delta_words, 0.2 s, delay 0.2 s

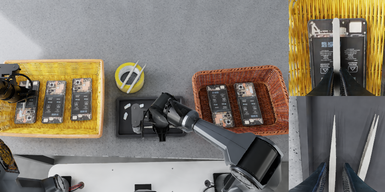R 60 843 208, 0 100 -1, -5 1 100, 20. L -420 820 306, -1 98 21, 100 0 4, 8. Camera 861, 1 94 35, 100 -1 0

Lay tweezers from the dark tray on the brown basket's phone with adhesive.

R right 4 down 3 near 3 ccw 1 tipright 1 open 1 L right 2 down 3 near 4 tipaway 0 close 6
